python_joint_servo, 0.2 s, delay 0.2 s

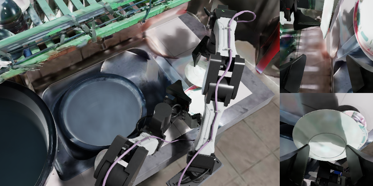R joints -47 121 113 -79 0 26, 279 -504 124, 5 -5 -100, -95 -30 -3, 69. L joints -67 136 81 51 9 81, 260 -361 108, 25 -97 -7, -18 2 -98, 80. Camera -121 109 1017, 43 -32 -85, -59 -80 0
right.servo_j([-0.825, 2.109, 1.980, -1.373, -0.001, 0.449])
right.gripper.move(0.069)
left.servo_j([-1.171, 2.371, 1.408, 0.895, 0.152, 1.415])
left.gripper.move(0.080)

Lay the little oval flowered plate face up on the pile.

right.servo_j([-0.808, 2.100, 2.019, -1.477, -0.022, 0.503])
right.gripper.move(0.058)
left.servo_j([-1.216, 2.438, 1.487, 0.944, 0.080, 1.567])
